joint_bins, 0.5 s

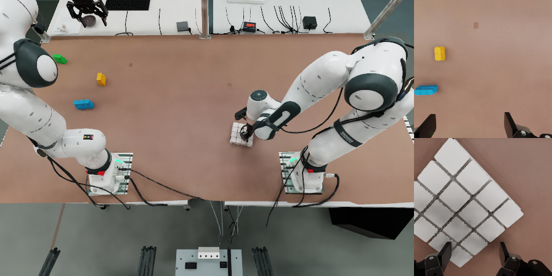R joints 25 3 32 -165 4 158 21, 157 -261 33, -13 -9 -99, 54 -84 1, 69. L joints 4 3 -6 -91 0 87 -7, 544 496 444, -10 -1 -99, 7 -100 0, 89. Camera -300 -8 1109, 39 0 -92, -1 -100 -1

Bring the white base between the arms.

138 121 140 124 146 126 131 197 128 128 128 128 128 128 128 255
